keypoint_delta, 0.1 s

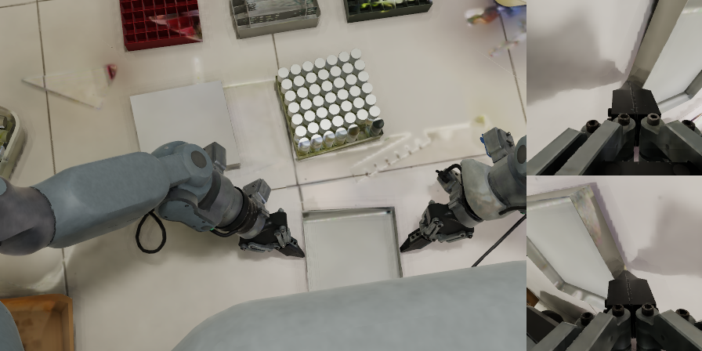R 232 1191 125, -59 72 -36, 81 55 -22, 0. L 62 1193 117, 62 73 -29, 78 -54 30, 0. Camera 1208, 0 98 20, 100 0 0

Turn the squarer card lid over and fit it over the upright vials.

R494482499497502509496502510 L505480499503502508503503509
